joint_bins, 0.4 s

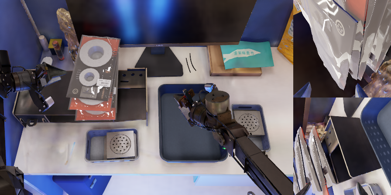R joints 13 86 61 -4 -16 73, 435 -148 208, 73 47 -49, -34 -38 -86, 49. L joints 10 131 141 -64 57 166, 539 222 272, 40 -80 -44, 21 55 -81, 50. Camera -7 3 1005, 51 -5 -86, -11 -99 0

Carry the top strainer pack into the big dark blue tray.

143 149 161 116 128 121 147 128 128 128 128 128 128 147
